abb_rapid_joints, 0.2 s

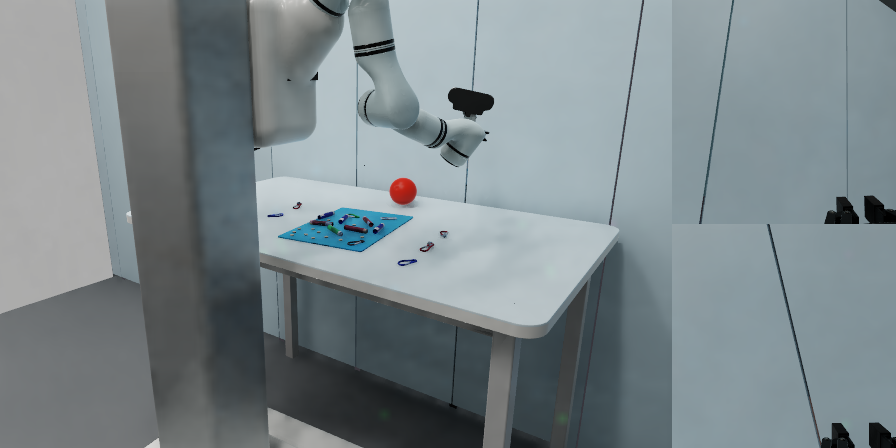R joints 15 128 -59 -56 -64 -46 69, 530 -228 246, 95 32 0, 31 -92 -23, 23. L joints -4 -129 34 44 71 94 -54, 378 232 274, 84 -49 25, -52 -85 10, 17. Camera -765 -737 390, 78 57 -28, 59 -81 -1
T_ROB_R: MoveAbsJ [15.0,127.8,-58.6,-55.8,-64.0,-45.7,68.8], vmax, fine, tool0;
T_ROB_R: g_MoveTo 23.0;
T_ROB_L: MoveAbsJ [-4.5,-129.5,34.4,43.6,70.9,94.3,-54.4], vmax, fine, tool0;
T_ROB_L: g_MoveTo 16.5;

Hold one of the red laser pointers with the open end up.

T_ROB_R: MoveAbsJ [5.8,119.9,-71.1,-71.1,-79.3,-44.1,82.9], vmax, fine, tool0;
T_ROB_R: g_MoveTo 21.9;
T_ROB_L: MoveAbsJ [2.3,-125.2,42.8,57.9,75.0,91.2,-55.2], vmax, fine, tool0;
T_ROB_L: g_MoveTo 15.4;
